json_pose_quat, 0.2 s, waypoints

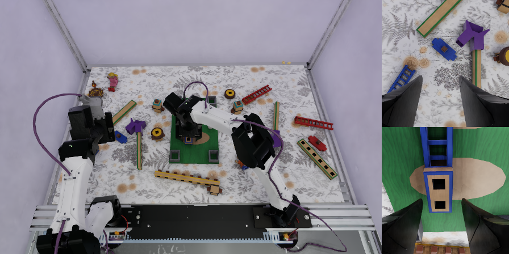R 315 33 34, 26 0 -96, 1 -100 1, 53. L 269 337 171, 76 8 -64, 11 -99 -1, 52. Camera -169 11 944, 51 1 -86, 1 -100 -1
{"right": {"position": [0.315, 0.033, 0.034], "rotation": [0.002, 0.991, 0.004, 0.133], "gripper": 0.053}, "left": {"position": [0.269, 0.337, 0.171], "rotation": [0.025, -0.905, -0.047, -0.421], "gripper": 0.052}}

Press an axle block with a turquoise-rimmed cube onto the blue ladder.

{"right": {"position": [0.312, 0.034, 0.060], "rotation": [-0.002, 0.991, 0.003, 0.135], "gripper": 0.054}, "left": {"rotation": [0.024, -0.906, -0.047, -0.420]}}
